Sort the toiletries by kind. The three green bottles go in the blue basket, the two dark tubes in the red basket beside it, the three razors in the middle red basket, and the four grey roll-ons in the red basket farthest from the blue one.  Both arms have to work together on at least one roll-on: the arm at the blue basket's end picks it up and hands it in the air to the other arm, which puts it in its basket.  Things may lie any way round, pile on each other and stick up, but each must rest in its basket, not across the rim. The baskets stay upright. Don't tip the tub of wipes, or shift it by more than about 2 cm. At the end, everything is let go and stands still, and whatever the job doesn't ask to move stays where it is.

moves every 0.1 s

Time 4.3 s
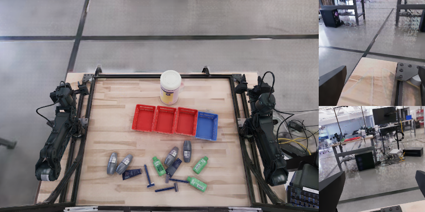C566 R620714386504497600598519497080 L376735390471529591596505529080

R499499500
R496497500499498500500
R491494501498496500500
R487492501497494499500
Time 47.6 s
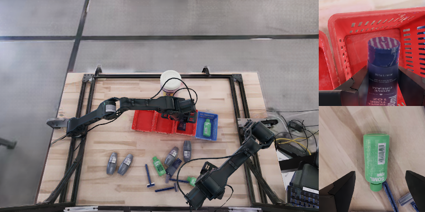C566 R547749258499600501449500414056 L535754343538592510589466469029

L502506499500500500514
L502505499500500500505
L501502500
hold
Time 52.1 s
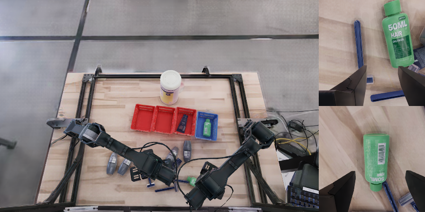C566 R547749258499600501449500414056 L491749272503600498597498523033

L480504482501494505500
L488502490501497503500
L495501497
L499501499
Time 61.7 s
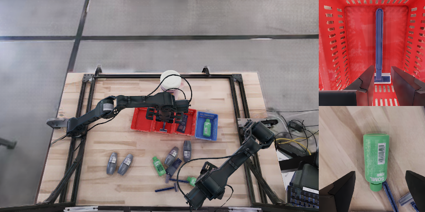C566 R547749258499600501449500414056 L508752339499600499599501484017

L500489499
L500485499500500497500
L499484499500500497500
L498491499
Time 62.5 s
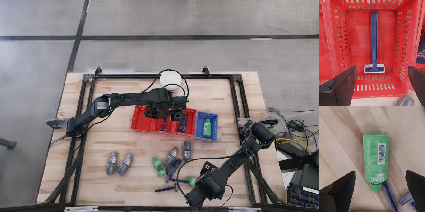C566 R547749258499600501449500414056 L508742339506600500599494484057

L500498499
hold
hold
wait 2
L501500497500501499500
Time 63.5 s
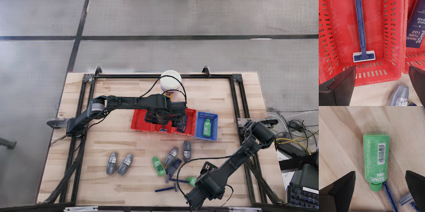C566 R547749258499600501449500414056 L511743329516599496596483476058

L508505452495514488500
L504505449494515487500
L500504447494515487500
L496503449494514487500
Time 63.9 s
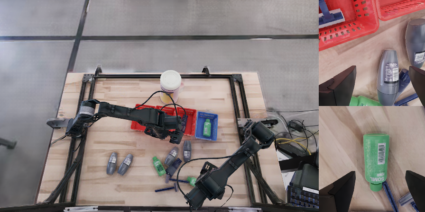C566 R547749258499600501449500414056 L512745309531593483585464460058

L493501454495513488500
L491501462495512490500
L491501472496509493500
L493501482498505496500
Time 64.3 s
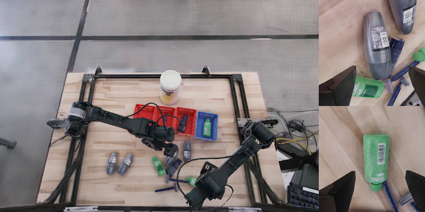C566 R547749258499600501449500414056 L508745295539588472573452452058

L497501493
hold
hold
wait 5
R500506500 L501503500
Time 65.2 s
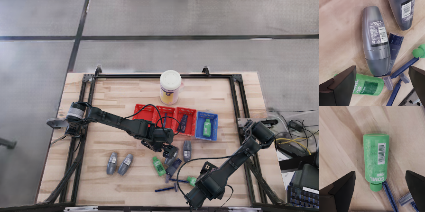C566 R547750258499600501449500414056 L508746294540587472572451451058

R502511501 L502506500500498500500
R502514501 L502509501500497500500
R502515501 L502509501499497500500
R502514501 L502507500499497500500
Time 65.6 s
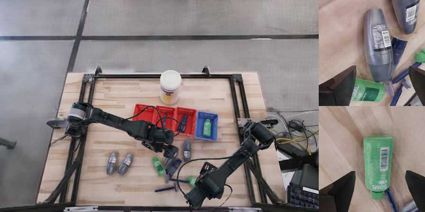C566 R548755258499600501449500414056 L509749294541587473573451453058

R501510501 L504509498
R500507501 L506512497
R500506500 L507513496
R501507500 L507512496
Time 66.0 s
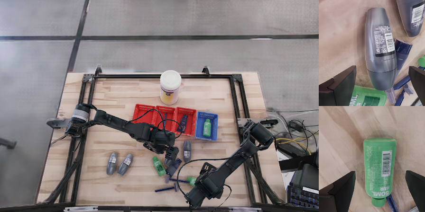C566 R548758258499600501449500414056 L511753293541587473574451455058

R500507500 L507512496
R500506500 L507513496
R500506500 L507512496
R500504500 L504508498
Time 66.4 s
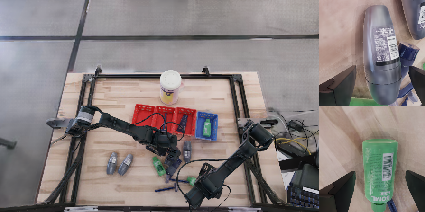C566 R548760258499600501449500414056 L514758292541587473574451454058

R501506501 L503506498
R500508500 L504506497
R500508500 L504506497
R500506500 L503504498
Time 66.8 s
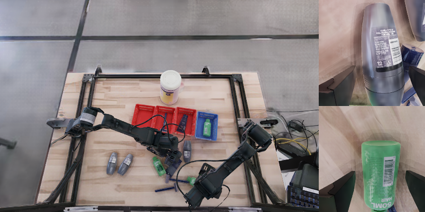C566 R548762258499600501449500414056 L515760291541587473574451454058

R501504501500500500466 L501502500500500500472
R500502500500500500466 L501500500500500500472
R500501500500500500477 L500500500500500500481
R500500500500500500485 L500500500500500500487
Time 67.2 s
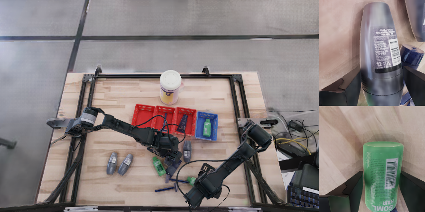C566 R548763258499600501449500414038 L515761291541587473574451455044

R501494500500500500485 L500495500500500500487
R500489501500500500485 L500488500500500500487
R499486500 L500486500
R500489500 L500485500
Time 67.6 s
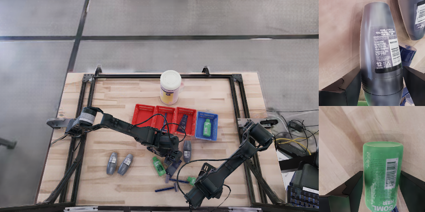C566 R548760258499600501449500414038 L515757291541587473574451454044

R500491500 L500485500
R500492500 L500484500
R500493500 L501483500
R499492500 L500484500
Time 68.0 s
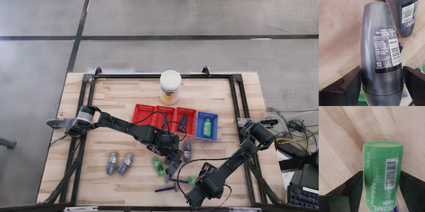C566 R548757258498600500449500414038 L515752291541587473574451455044

R500495500 L500489500
R500494500 L500488500
R500494500 L500487500
R500493500 L500484500
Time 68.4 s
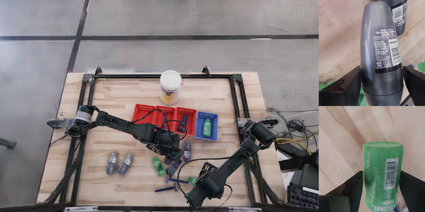C566 R548755258498600500449500414038 L515747291541587473574451455044

R500494500 L499486499
R500494500 L500488500
R499494500 L500489500
R500496500 L500491500
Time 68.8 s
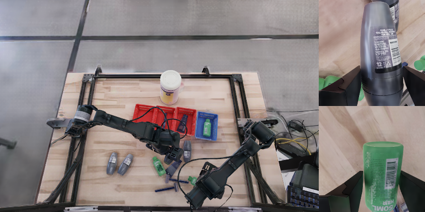C566 R548753258498600500449500414038 L515743291541587473574451455044

R500492500 L500489500
R500488501 L500486500
R500484500 L500483500
R500485500 L500484500
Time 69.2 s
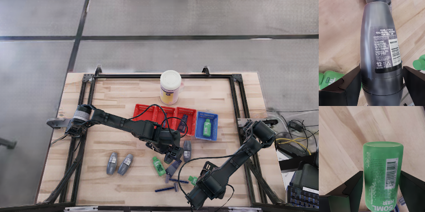C566 R548748258498600500449500414038 L515738291541587473574451455044

R500485500 L499484500
R501490500 L500489500
R500495500 L500495500
hold
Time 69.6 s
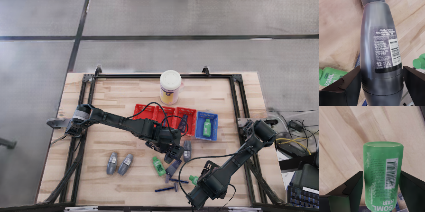C566 R548745258499600501449500414038 L515734291541587473574451455044

hold
hold
L497502508501499502490
L487509530504494508490
L473516557507487515490
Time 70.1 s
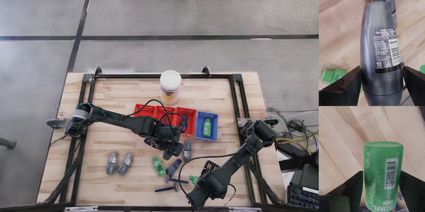C566 R548745258499600501449500414038 L512736298536591478580458457044

L457520576510483522490
L444519582510481526490
L435513578509481527490
L434508566507483525490
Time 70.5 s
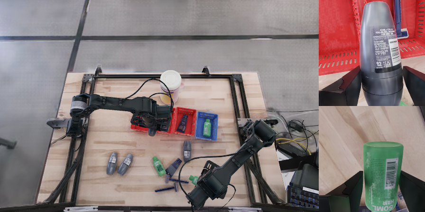C566 R548745259499600501449500414038 L490742330506600497597493476044

L443503548505487521490
L463500527503492513490
L485499510501497505490
L497500502
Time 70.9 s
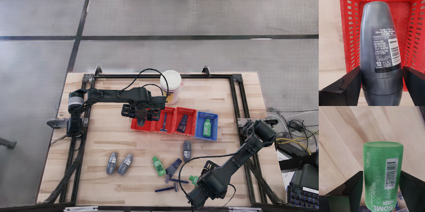C566 R548745259499600501449500414038 L477742340491600501599509486044

hold
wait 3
R498500505501502500490
R493499521500509500490
R488497542500518500490
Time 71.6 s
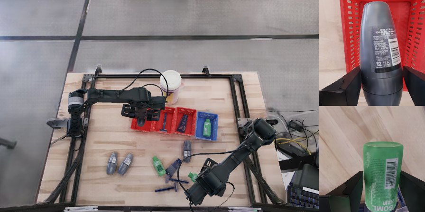C566 R547744264499600501443500418038 L477742340491600500599509486044

R486497563500527500490
R489497576500533500490
R497498584500537499490
R507501587500539499490
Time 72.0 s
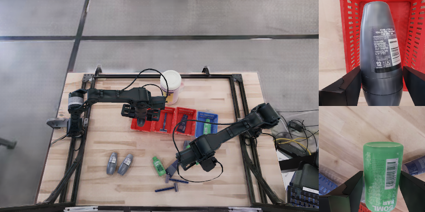C566 R544742294499600501412500452038 L477742340491600500599509486044

R517503585500540499490
R525506576500539500490
R529507564500536500490
R529507550500530500490
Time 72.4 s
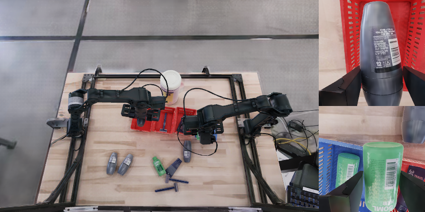C566 R554744322500600502400500502038 L477742340491600500599509486044

R524506536500523499490
R516505520500514499490
R507502508500505500490
R501501501
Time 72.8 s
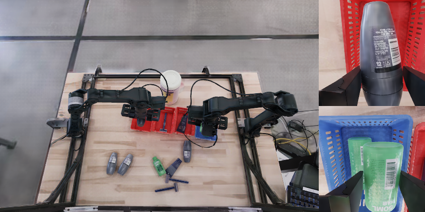C566 R559745330500600502402500519038 L477742340491600500599509486044

R500500500
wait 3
R500506501 L497501500
R500512500 L494502501
R501515501 L492502501
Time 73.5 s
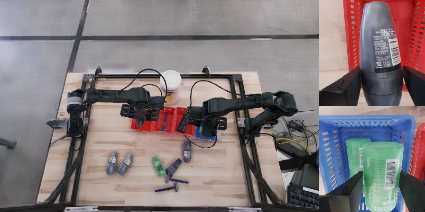C566 R559748330500600502402499519038 L475742340491600500599509486044

R501511500 L495507501
R501507500 L498512501
R501505500 L499515500
R501505500 L499515501
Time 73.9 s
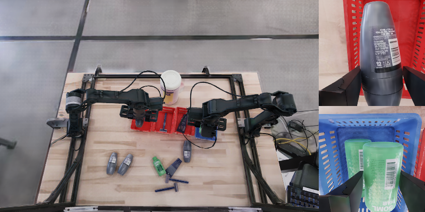C566 R559750330500600502402499519038 L474747340491600500599509486044

R501504500 L499512501
R501504501 L499512500
R501505500 L499513500
R500506500 L499515500
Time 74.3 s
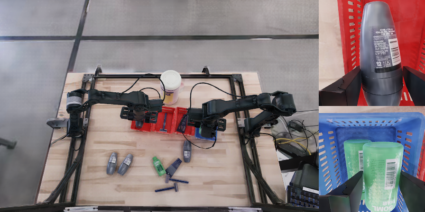C566 R559752330500600502402500519038 L474752340491600500599509486044

R500506500 L499515501
R500504500 L499511500
R501506500 L499509500
R501508500 L500508500
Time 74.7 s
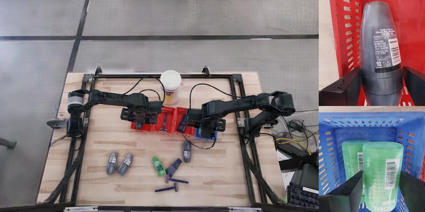C566 R559754330500600502402499519038 L473756340491600500599509486044

R501508500500499499514 L499508500500501501514
R500505500500499500505 L499505500500501501505
R500502501 L500502500
R501502500
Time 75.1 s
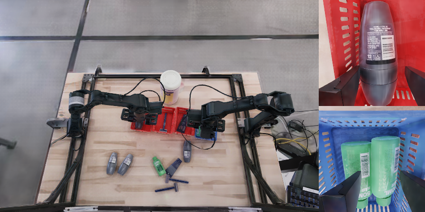C566 R559756330500600502402499518043 L473758340490600500598510485049

R501495500 L501495500
R501489500 L501488501
R499486501 L502487500
R501488500 L500487500
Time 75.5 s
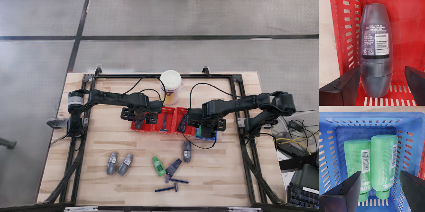C566 R559752330500600502402499518043 L474754340490600500598510485049

R501488500 L501486500
R500488500 L501485500
R500488500 L501485500
R501488500 L501485500
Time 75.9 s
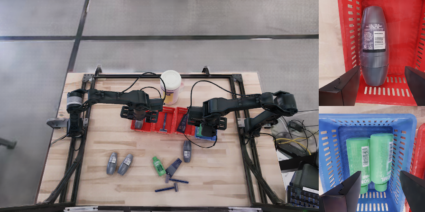C566 R559747330499600502402499518043 L475748340491600500598509485049

R500492500 L501490500
R501491500500501499510 L501490500500499500515
R500488500500500500510 L500488500500499500515
R501487500500500500507 L500487500500500500510
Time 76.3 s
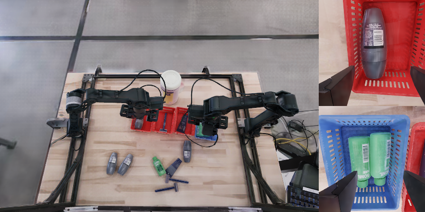C566 R559743330499600502402499518052 L475743340491600500598509485062

R501493500 L500493500
R500498500 L500498500
hold
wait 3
L501500493
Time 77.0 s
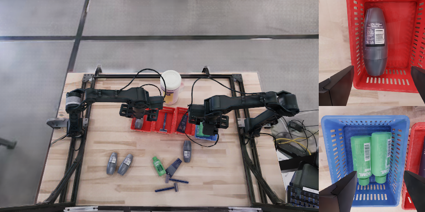C566 R559742330500600502402500518052 L475742340490600500598509485063

L502503474500503499500
L501506450501506498500
L496508429500509497500
L488510418499510496500
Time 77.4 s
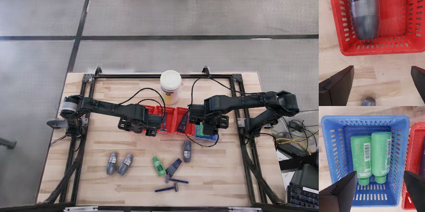C566 R559742330500600502402500518052 L473745319494600502597507476063

L478511414499511496500
L470511419498511497500
L467510431498510497500
L470508449498508498500
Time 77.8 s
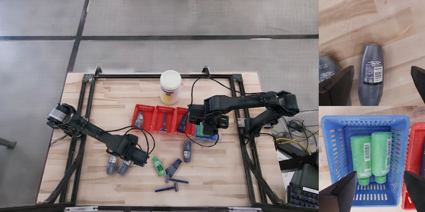C566 R559742330500600502402500518052 L462749289498600501592502462063

L480505469499505499500
L492502488
L499500497
hold
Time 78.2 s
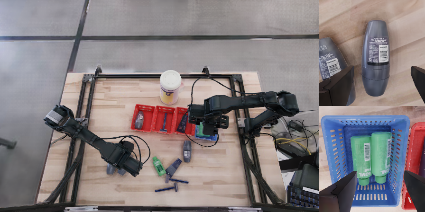C566 R559742330500600502402500518052 L458750284499600500591501459063

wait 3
R498500499
R491498496499503500500
R481496490499506500500
R472494484500509500500
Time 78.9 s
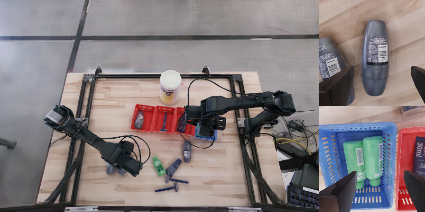C566 R554741327500600502403499523052 L458750284499600500591501459063

R465494477500511500500
R461496472499512500500
R458499465499514500500
R458501459499515500500
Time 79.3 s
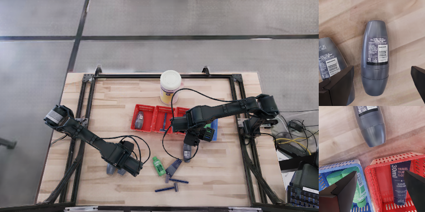C566 R538740316500600502408499540052 L458750284499600500591501459063

R460504454499515500500
R464507451500515500500
R469511449500515500500
R475512451499513500500
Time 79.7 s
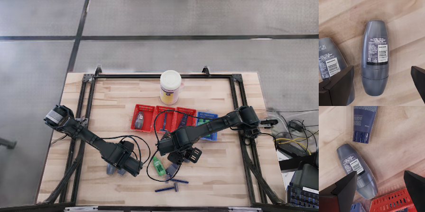C566 R524744296500600502418499558052 L458750284499600500591501459063

R481513455499511500500
R485512463500510500500
R491509470500507500500
R495505482499505500500
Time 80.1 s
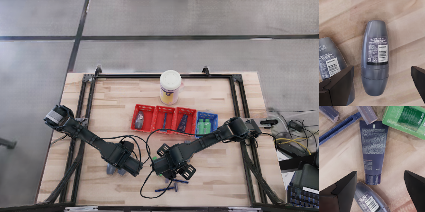C566 R519749282500600502426499567052 L458750284499600500591501459063

R498502494
hold
hold
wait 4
R501507499 L500501501
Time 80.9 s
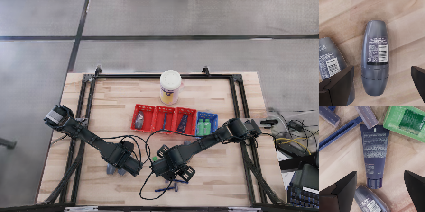C566 R519749281500600502427499568052 L458750284499600500591501459063

R502512499 L498503501
R502516498500501500500 L498504501500501500500
R501514497 L499504501
R502513498500502500500 L499503501500502500500
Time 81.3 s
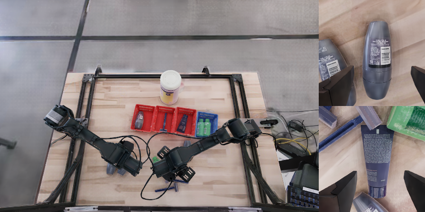C566 R519755281500600502428499569052 L458751284499600500591501458063

R501512500 L498506502500502500500
R500513500 L497508502500503499500
R500512500 L498512501
R500511500 L500513500
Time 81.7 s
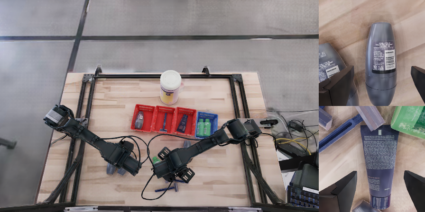C566 R520760281500600502428499570052 L457755285499600500590501456063

R500507500 L500509500
R499505499 L500510500
R499505499 L500513499
R500504500 L500510500
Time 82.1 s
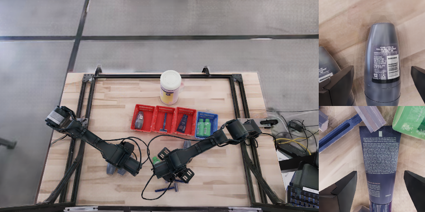C566 R520762281500600502428499570052 L457759285500600500590500456063

R500504501 L501507500
R500504500 L501508499
R500503500 L500508499
R500503500 L500505500
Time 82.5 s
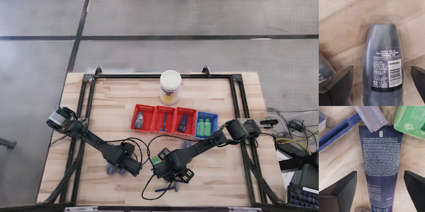C566 R520763281500600502428499570052 L457762285499600500590500456063

R500503500501499500466 L500502500500500500466
R500501500501499500466 L500502500500500500466
R499500500500500500477 L499501500500500500477
R500500500500500500488 L499501500500500501487
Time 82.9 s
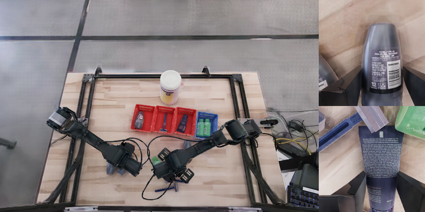C566 R520764281501600502428499570031 L457762285500600500590500456044

R500493500500500500488 L500494500500500500487
R500488500500500500488 L500488500500500500487
R500487500 L500487500
R499486500 L500487500
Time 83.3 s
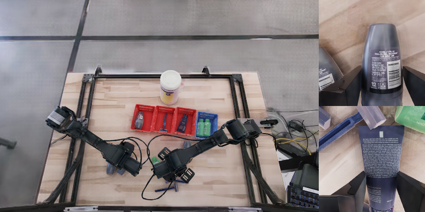C566 R520760281501600502428499570031 L457759285499600500590501456044

R499485500 L500487500
R500484500 L500486499
R500484500 L500485499
R500485500 L499486500
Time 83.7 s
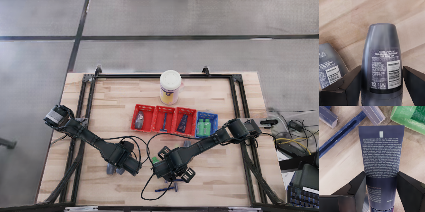C566 R520754281501600502428499570031 L457754285499600500590501456044

R499490499 L500491500
R500490500 L500491500
R500487500 L500488500
R500484500 L501486499
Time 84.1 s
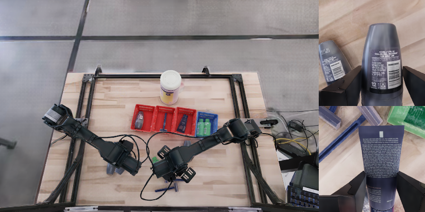C566 R519750281500600502428499570031 L457749285499600500590501456044

R500484500 L500486500
R500484500 L500486500
R500490500 L500491499
R500496500 L500496499
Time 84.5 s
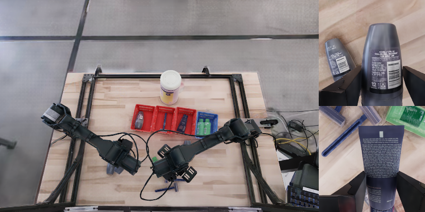C566 R520745281501600502428499570031 L457745285499600500590501456044

hold
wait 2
R500500506500498500490
R499500512500497500490
R499501515500496500490
